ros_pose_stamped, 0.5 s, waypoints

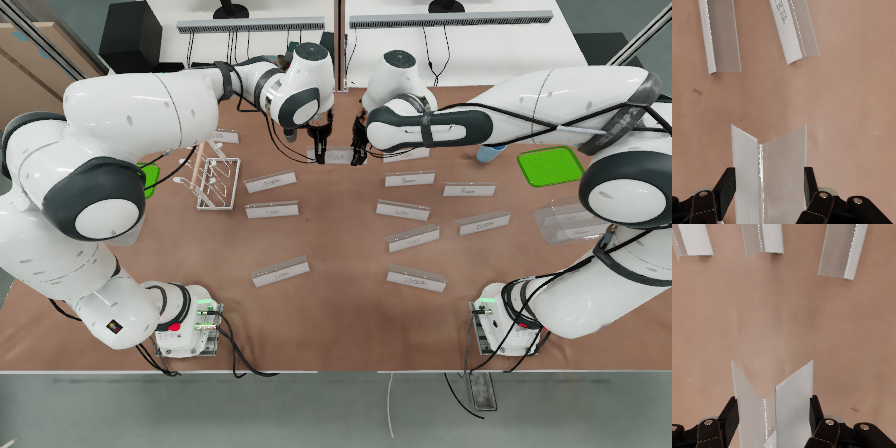R 467 -34 200, 0 21 -98, -100 1 0, 61. L 469 73 208, -1 1 -100, 100 -1 -1, 60. Camera -53 22 936, 35 1 -94, -1 -100 -1
right_pose: {position: {x: 0.4674, y: -0.0335, z: 0.2005}, orientation: {x: -0.698, y: 0.708, z: 0.075, w: 0.075}}
right_gripper: {position: 0.0607}
left_pose: {position: {x: 0.4687, y: 0.0732, z: 0.2084}, orientation: {x: -0.712, y: -0.702, z: 0.000, w: 0.005}}
left_gripper: {position: 0.0605}

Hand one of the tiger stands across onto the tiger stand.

right_pose: {position: {x: 0.4676, y: -0.0339, z: 0.2003}, orientation: {x: -0.698, y: 0.708, z: 0.075, w: 0.075}}
right_gripper: {position: 0.0213}
left_pose: {position: {x: 0.4690, y: 0.0728, z: 0.2079}, orientation: {x: -0.712, y: -0.702, z: 0.000, w: 0.004}}
left_gripper: {position: 0.0885}
